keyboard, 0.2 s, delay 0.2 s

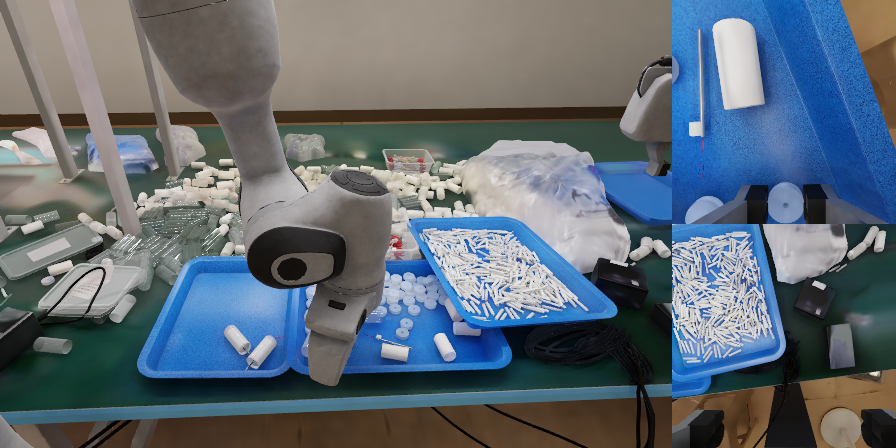R 445 196 457, 0 100 -3, 100 0 -8, 78. L 15 480 424, -5 100 1, -34 0 -94, 20. Camera 498, 0 52 86, 100 0 0

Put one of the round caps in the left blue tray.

L> a5 r21 w3 q2 x2
